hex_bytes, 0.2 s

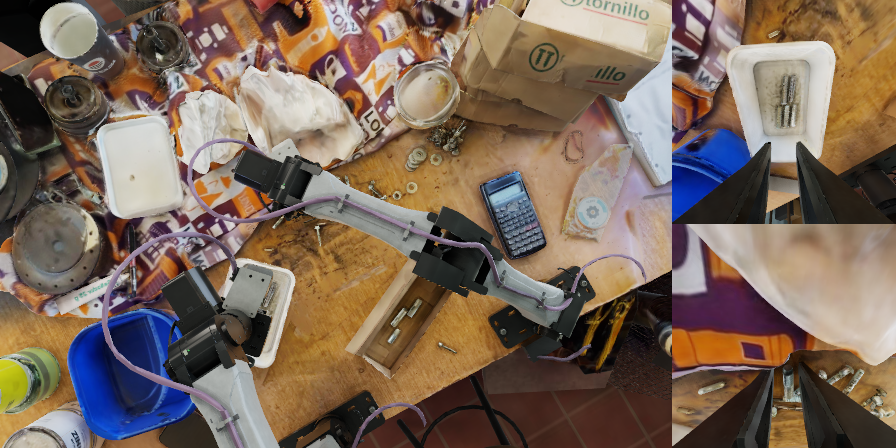R -55 934 95, 2 100 7, 86 -6 51, 25. L -153 822 -130, 1 100 0, 95 -1 -30, 24. Camera 948, 0 100 4, 100 0 0

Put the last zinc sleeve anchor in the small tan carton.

80C8027E780E81D803B7A800800800800800800B7A
